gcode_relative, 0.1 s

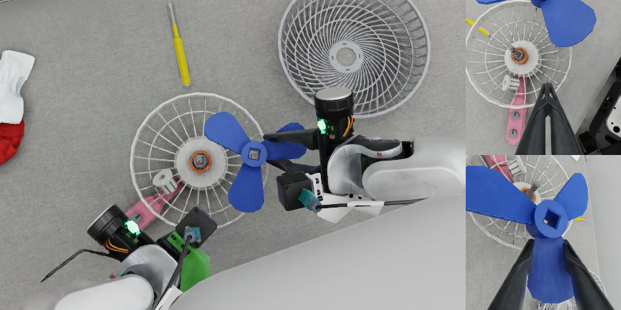R 276 -54 145, 50 62 -60, 82 -12 56, 27. L 221 60 146, 41 -55 -73, -87 -48 -13, 0. Camera 159 37 797, 19 -6 -98, -32 -95 0

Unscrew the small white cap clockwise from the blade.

T1 G91 G1 X-7.8 Y-17.7 Z-17.8 A1.0 B-0.3 C-6.1 S0.0
